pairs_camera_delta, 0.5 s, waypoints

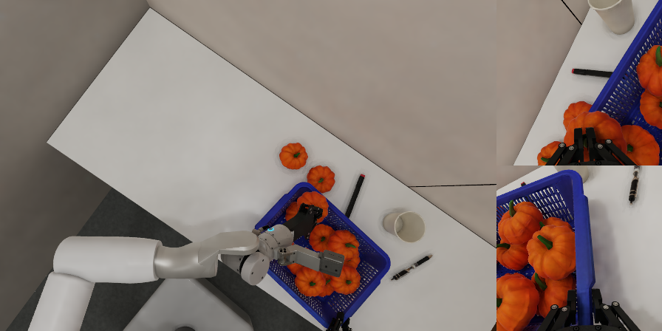R 256 411 891, 34 -68 65, 68 66 33, 17. L 176 117 825, 70 -28 66, -3 91 42, 5. Camera 1012, 0 -8 -100

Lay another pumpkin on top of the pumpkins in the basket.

R: position x=+0 y=+0 z=+0 grip=-17 | L: position x=+24 y=+49 z=+21 rotation rx=+1.1 ry=+0.2 rz=+1.2 grip=-5
